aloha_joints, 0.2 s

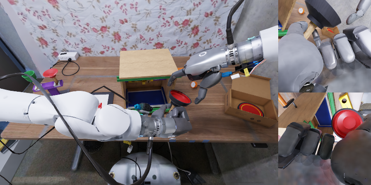R joints -60 -68 14 -135 -2 28 56, 351 -132 275, 3 3 -100, -71 -70 -4, 92, tips -72 -112 227, -72 -226 227, -20 -142 134, -1 -145 130, 17 -145 120. L joints -5 56 97 -155 132 -33 -14, 333 -97 208, 93 -37 -1, -37 -91 -20, 14, tips -71 155 213, -73 180 215, -35 150 115, -16 152 116, 7 157 113. Camera 42 28 609, 68 1 -74, 0 -100 -1
[-0.094, 0.981, 1.699, -2.711, 2.303, -0.568, -0.240, 0.15, -0.071, 0.155, 0.213, -0.073, 0.180, 0.215, -0.035, 0.150, 0.115, -0.016, 0.152, 0.116, 0.007, 0.157, 0.113, -1.047, -1.192, 0.244, -2.350, -0.026, 0.495, 0.980, 0.98, -0.072, -0.112, 0.227, -0.072, -0.226, 0.227, -0.020, -0.142, 0.134, -0.001, -0.145, 0.130, 0.017, -0.145, 0.120]

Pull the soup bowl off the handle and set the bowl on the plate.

[-0.094, 0.981, 1.699, -2.711, 2.303, -0.568, -0.240, 0.00, -0.071, 0.155, 0.213, -0.073, 0.180, 0.215, -0.035, 0.150, 0.115, -0.016, 0.152, 0.116, 0.007, 0.157, 0.113, -1.070, -1.175, 0.233, -2.344, -0.059, 0.508, 0.965, 1.00, -0.072, -0.113, 0.227, -0.072, -0.226, 0.227, -0.020, -0.142, 0.134, -0.001, -0.145, 0.130, 0.017, -0.145, 0.120]
